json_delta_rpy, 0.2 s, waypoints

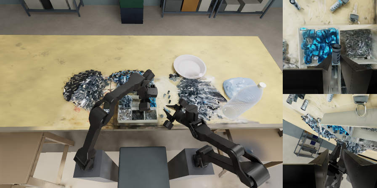R 275 -133 117, 69 60 -41, -72 59 -36, 23. L 336 -26 85, -3 -30 -95, -100 3 2, 11. Camera -121 38 908, 53 -3 -85, -2 -100 2

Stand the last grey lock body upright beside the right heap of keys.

{"right": {"position": {"x": 1.9, "y": 0.0, "z": 3.5}, "rotation": {"roll": -0.1, "pitch": 0.5, "yaw": -0.1}, "grip": 0.28}, "left": {"position": {"x": -22.9, "y": -61.4, "z": 13.4}, "rotation": {"roll": -5.8, "pitch": -18.7, "yaw": -35.4}, "grip": 0.07}}
